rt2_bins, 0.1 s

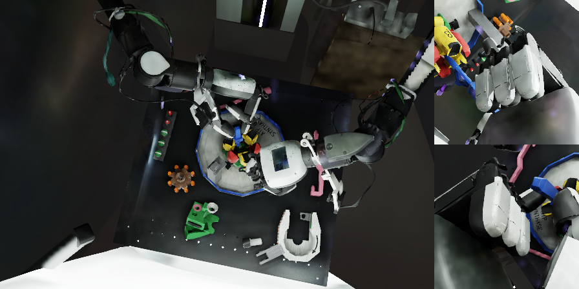R 443 3 192, 51 29 -81, 42 -91 -6, 8, tips 20 88 70, 20 54 74, 16 74 8, 35 72 0, 52 73 -14. L 498 105 128, -31 -25 -92, 52 -85 6, 89, tips 30 -127 71, 26 -12 75, 20 -72 11, 36 -69 -3, 50 -67 -14. Camera 735 22 1182, -25 -5 -97, -22 98 0

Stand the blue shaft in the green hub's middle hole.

0 126 129 127 125 124 132 255 128 128 128 128 128 128 128 128 128 128 128 128 128 128 128 128 128 128 128 128 128 0 128 128 128 128 128 128 128 128 128 128 128 128 128 128 128
